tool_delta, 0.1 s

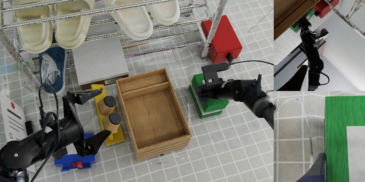R 250 916 453, -20 88 43, 96 9 26, 76. L -87 659 264, 68 42 60, -17 -71 69, 99. Camera 997, 0 90 44, 100 0 0

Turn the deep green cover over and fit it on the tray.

R499501503500500501489 L500500500500500500501
